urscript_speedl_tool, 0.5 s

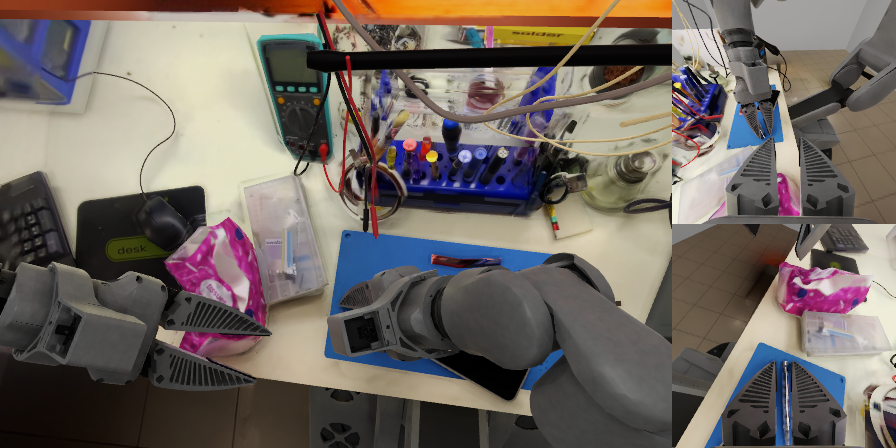R -53 638 20, -47 88 2, -22 -13 97, 26. L -159 509 -25, 66 72 -20, -29 0 -96, 44. Camera 660, -11 97 23, 99 12 0

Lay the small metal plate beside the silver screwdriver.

speedl(in_tool([0.016, 0.009, -0.085, -0.09, 0.02, 0.16]), a=5) # right
rq_move(197) # right
speedl(in_tool([0.000, 0.000, 0.000, 0.00, 0.00, 0.00]), a=5) # left
rq_move(160) # left
